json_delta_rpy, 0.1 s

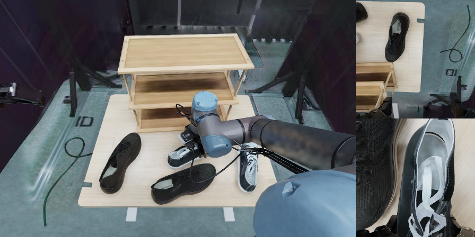R 457 -77 48, 1 1 -100, 82 57 1, 75. L 370 366 440, 50 -1 -86, -1 100 -2, 88. Camera 73 2 761, 61 0 -79, 0 -100 0

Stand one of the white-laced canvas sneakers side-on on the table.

{"right": {"grip": 0.40}}
